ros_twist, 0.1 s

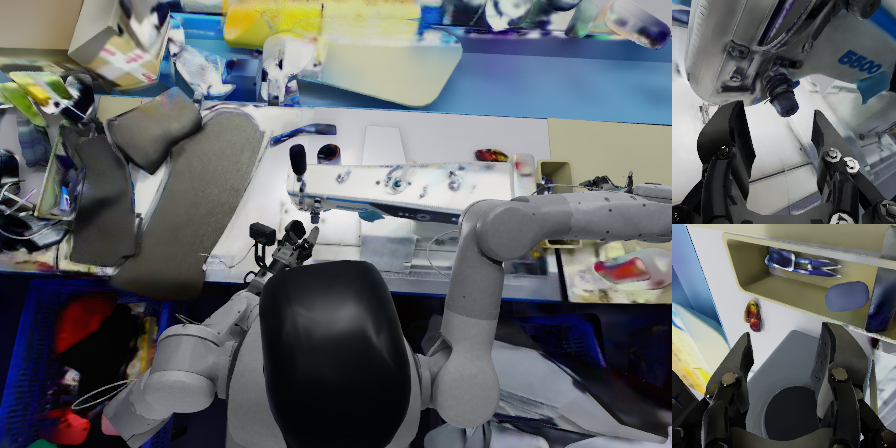R 438 -590 174, 47 0 -88, -88 1 -47, 48. L 334 65 125, 89 -46 -6, -36 -76 54, 47. Camera 30 -8 1149, 30 1 -96, 6 -100 1

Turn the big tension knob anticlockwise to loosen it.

right_twist: {linear: {x: 0.000, y: 0.000, z: 0.000}, angular: {x: 0.00, y: 0.00, z: 0.00}}
right_gripper: {position: 0.049}
left_twist: {linear: {x: 0.000, y: -0.009, z: 0.010}, angular: {x: 0.00, y: 0.00, z: 0.00}}
left_gripper: {position: 0.048}
